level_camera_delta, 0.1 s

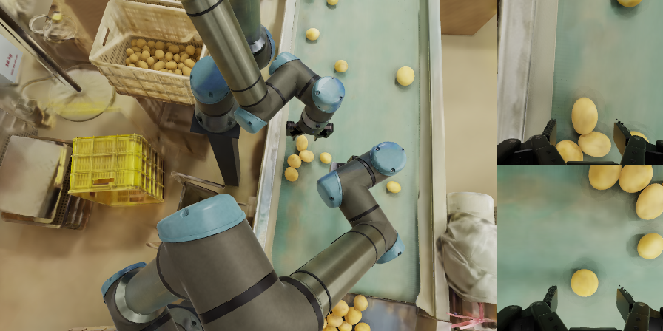R 304 972 185, 0 100 0, 15 0 99, 68. L 183 976 346, 0 100 -1, 100 0 -6, 66. Camera 1526, 0 97 25, 100 0 0

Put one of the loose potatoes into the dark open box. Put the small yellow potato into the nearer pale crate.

R500510500500500500501 L500510500500500500499
